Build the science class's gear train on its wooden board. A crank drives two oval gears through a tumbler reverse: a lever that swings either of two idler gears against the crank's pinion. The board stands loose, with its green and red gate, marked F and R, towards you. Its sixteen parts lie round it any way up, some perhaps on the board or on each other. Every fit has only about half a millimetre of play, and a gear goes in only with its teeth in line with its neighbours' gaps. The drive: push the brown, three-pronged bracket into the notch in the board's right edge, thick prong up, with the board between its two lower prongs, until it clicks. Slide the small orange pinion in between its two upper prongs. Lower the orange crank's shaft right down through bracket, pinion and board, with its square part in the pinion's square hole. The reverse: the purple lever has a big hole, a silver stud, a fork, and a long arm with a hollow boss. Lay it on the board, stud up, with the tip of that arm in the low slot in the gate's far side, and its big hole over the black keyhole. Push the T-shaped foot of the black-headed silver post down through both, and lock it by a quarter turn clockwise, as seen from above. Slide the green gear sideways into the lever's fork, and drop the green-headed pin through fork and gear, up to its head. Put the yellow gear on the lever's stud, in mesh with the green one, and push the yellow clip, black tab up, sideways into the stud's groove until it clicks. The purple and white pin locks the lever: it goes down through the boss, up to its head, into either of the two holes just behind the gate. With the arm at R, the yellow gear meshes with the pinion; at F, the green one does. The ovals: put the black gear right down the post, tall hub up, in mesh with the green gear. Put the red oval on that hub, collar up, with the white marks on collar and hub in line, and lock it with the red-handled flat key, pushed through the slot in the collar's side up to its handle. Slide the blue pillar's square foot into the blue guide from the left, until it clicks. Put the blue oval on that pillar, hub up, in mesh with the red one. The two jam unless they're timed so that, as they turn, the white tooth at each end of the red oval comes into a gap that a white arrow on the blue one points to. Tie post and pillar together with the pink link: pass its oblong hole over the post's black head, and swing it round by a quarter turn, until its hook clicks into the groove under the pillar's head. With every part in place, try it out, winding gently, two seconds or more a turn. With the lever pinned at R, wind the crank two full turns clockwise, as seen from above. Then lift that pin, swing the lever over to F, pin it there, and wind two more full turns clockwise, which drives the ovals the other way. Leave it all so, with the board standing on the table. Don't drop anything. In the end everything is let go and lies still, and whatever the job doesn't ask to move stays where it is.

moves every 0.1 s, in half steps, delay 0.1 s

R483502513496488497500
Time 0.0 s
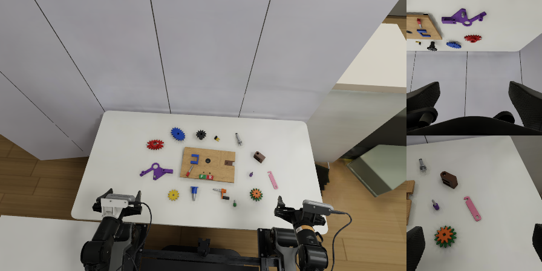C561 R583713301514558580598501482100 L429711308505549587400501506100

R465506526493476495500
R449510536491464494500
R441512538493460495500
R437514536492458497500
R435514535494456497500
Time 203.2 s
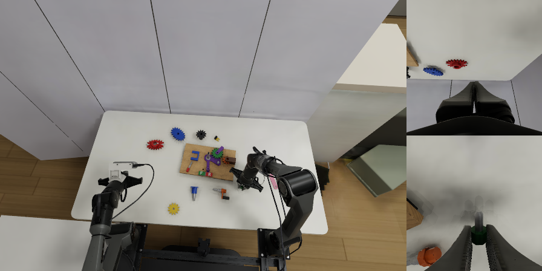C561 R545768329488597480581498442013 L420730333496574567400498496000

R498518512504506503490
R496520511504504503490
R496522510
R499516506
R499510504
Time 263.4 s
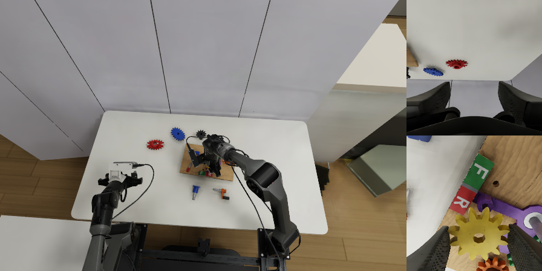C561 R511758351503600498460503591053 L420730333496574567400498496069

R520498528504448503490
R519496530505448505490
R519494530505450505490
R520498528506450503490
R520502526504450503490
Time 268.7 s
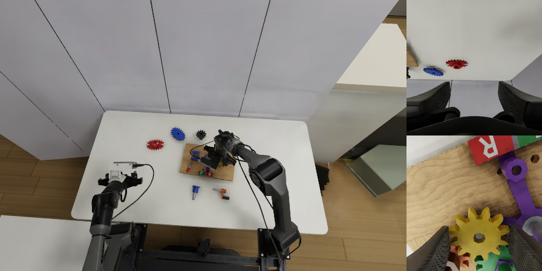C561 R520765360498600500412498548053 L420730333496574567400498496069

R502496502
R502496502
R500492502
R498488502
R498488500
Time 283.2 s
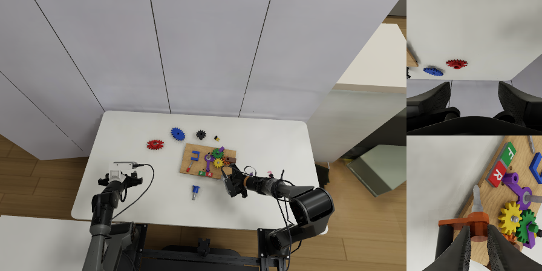C561 R529757338451577540458439567015 L420730333496574567400498496069

R502468547521502459490
R504466549519504461490
R504464547519506461490
R504466545515504458490
R505470543511504457490
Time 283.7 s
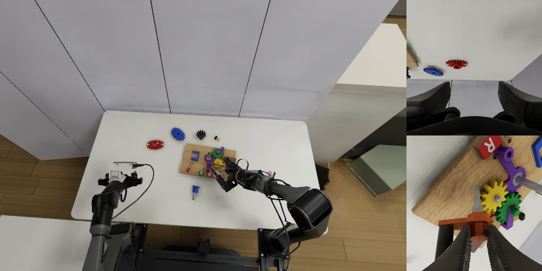C561 R530752347475582551439446558015 L420730333496574567400498496069

R505474539506504454490
R506474538502506456490
R508474538496510455490
R510472538491512456490
R510472536487516457490
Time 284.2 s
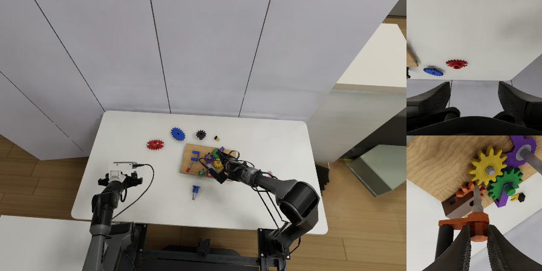C561 R531747356503584554425466557015 L420730333496574567400498496069

R508472534483518458490
R508482526481518466490
R507492517480516474490
R506498511483514481490
R505498507488510488490
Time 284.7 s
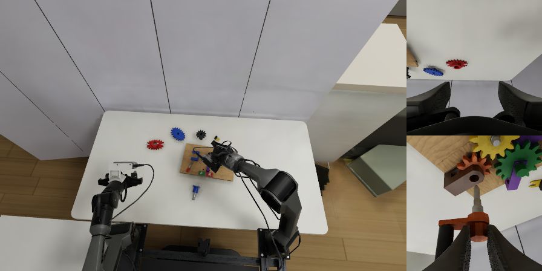C561 R532744363529586542426493567015 L420730333496574567400498496069

R504502503495506495490
R502506500
R502510502
R502510502
R502506502
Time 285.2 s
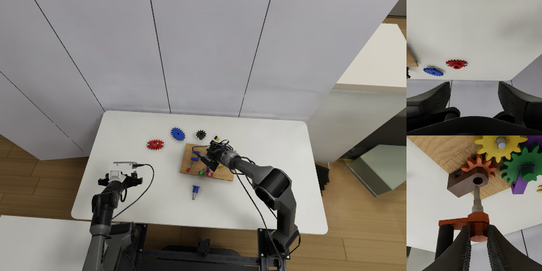C561 R532745363534586538426499568015 L420730333496574567400498496069

hold
hold
hold
hold
hold
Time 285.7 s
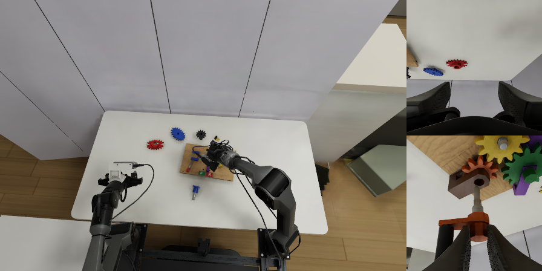C561 R532746363534586538427499569015 L420730333496574567400498496069

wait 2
R498500502
R497504506500502500490
R497502506
R497502506
R495498505
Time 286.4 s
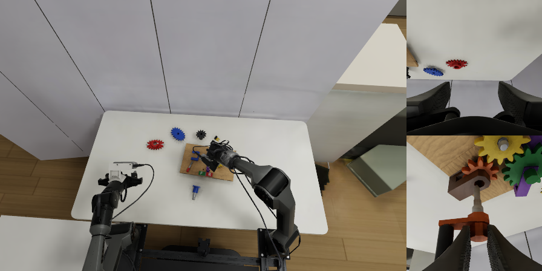C561 R532747363535586537428499569015 L420730333496574567400498496069

R495496505
R495496505
R495496505
R495498503
hold
hold
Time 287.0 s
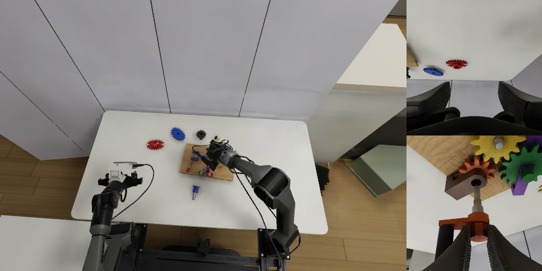C561 R532747364534586538428498569015 L420730333496574567400498496069

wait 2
R500504498
R503508496498500500490
R502508498
R503510496
R503510496
R503510496
R505512495
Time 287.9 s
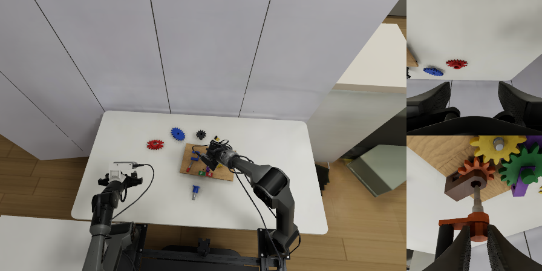C561 R531747364534586538428498570015 L420730333496574567400498496069

R505514493
R505518495
R505522495
R505518497
R507518497
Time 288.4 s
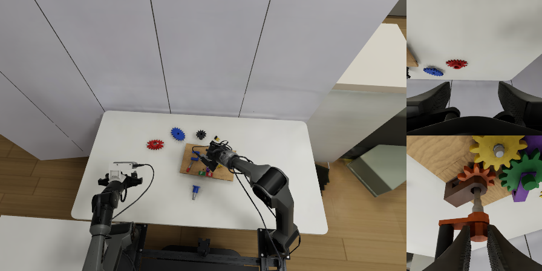C561 R531750364534586537428498570015 L420730333496574567400498496069

R506520499
R506518499
R507518497
R507518497
R507516497
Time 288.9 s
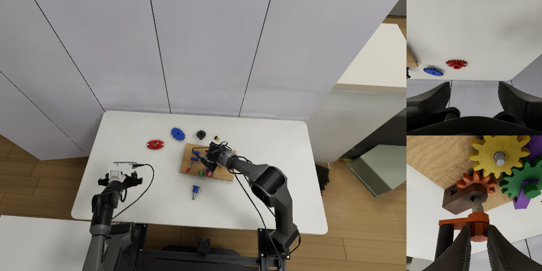C561 R531752364534586537428498570015 L420730333496574567400498496069

R506518499
R507522497
R505522497
R503520496
R502520498
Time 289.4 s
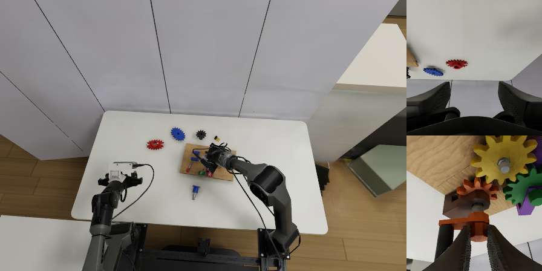C561 R532755364534586537429498570015 L420730333496574567400498496069

R502516498
R502516498
R502518500
R502514500
R502510498
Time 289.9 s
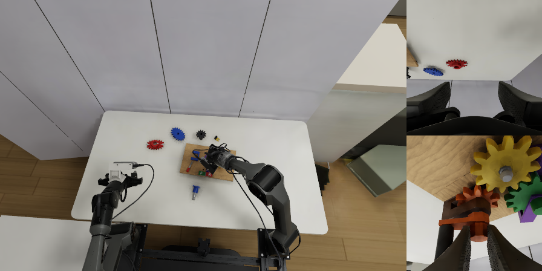C561 R531758364535586537429499570015 L420730333496574567400498496069

R502506498
R502504498
R502504498
R502504498
R502504498
R500500500
hold
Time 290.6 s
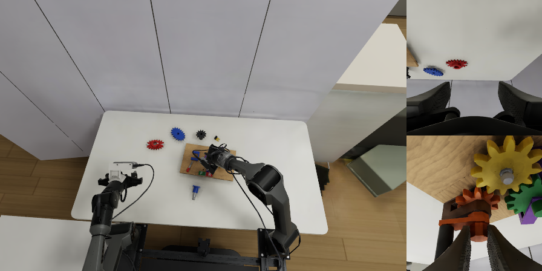C561 R531758364535586537429499570015 L420730333496574567400498496069

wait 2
R500498498
R501496494
R501496496500500500514
R501496496500500500512
R503496496500502500509
R503494496
R503494496
R503494496
